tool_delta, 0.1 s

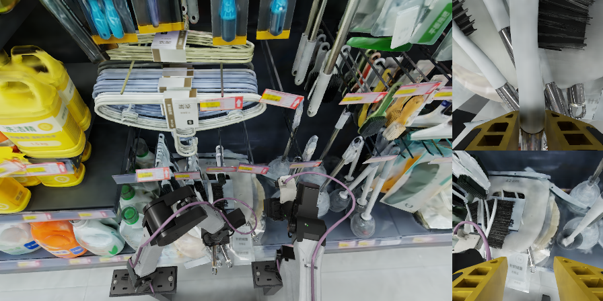R 162 816 366, -29 71 64, 95 17 24, 43. L -46 1049 312, -11 98 13, 99 10 8, 21. Camera 1245, 0 82 57, 100 0 0

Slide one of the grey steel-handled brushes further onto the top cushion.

R447518563491473518501 L501471478486508489479
